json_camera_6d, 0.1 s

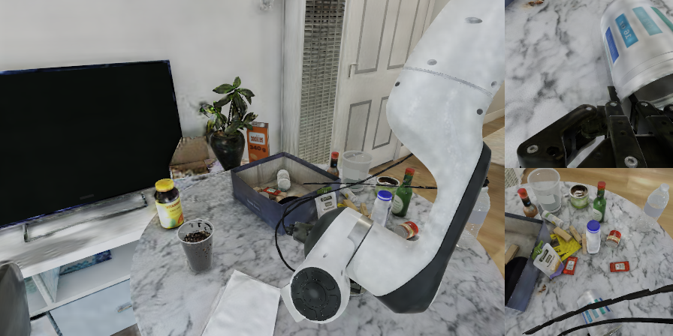R 199 267 680, 33 28 90, 91 15 -38, 10. Camera 587, -2 -89 -45
{"arm": {"position": [0.199, 0.267, 0.680], "rotation": [0.242, -0.949, 0.202, 0.912, 0.151, -0.382], "gripper": 0.010}}

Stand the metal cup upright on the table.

{"arm": {"position": [0.202, 0.241, 0.672], "rotation": [0.260, -0.939, 0.224, 0.909, 0.159, -0.386], "gripper": 0.000}}
